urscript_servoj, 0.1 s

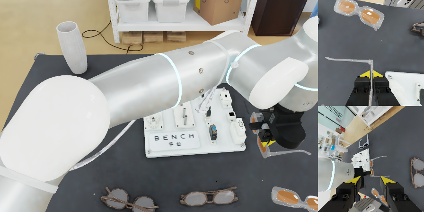R joints 38 17 -31 124 -19 31 16, 518 -453 265, 25 61 -75, 0 -78 -63, 43. L joints -25 -93 -15 45 55 9 114, 522 -272 47, 0 0 -100, -13 99 0, 4. Camera 110 35 685, 65 -1 -76, -1 -100 0
servoj([0.6625, 0.3043, -0.5473, 2.1646, -0.3371, 0.5455, 0.2748]) # right
rq_move(125) # right
servoj([-0.4448, -1.6236, -0.2669, 0.7800, 0.9680, 0.1605, 1.9976]) # left
rq_move(242) # left

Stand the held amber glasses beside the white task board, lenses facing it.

rq_move(123) # right
servoj([-0.4426, -1.6235, -0.2656, 0.7838, 0.9707, 0.1630, 1.9972]) # left
rq_move(255) # left
